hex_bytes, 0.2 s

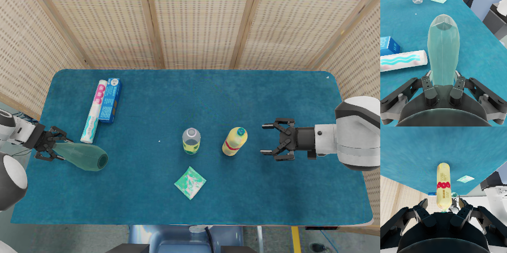R 256 704 225, -85 51 16, -18 0 -98, 85. L -515 858 226, 56 81 -17, -29 0 -96, 59. Camera 890, 0 93 36, 100 0 0

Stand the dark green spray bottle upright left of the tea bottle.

8008008008008008000009587C07127DD6CA843C76
